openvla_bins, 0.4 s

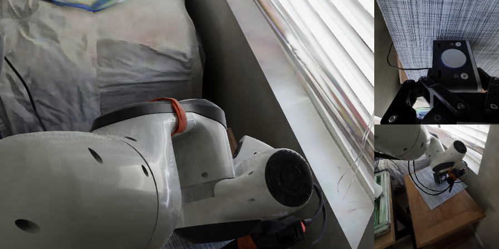R 38 150 887, -25 26 93, -89 31 -33, 77. Camera 788, 0 -73 -69

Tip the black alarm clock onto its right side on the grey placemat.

128 133 132 128 128 127 108
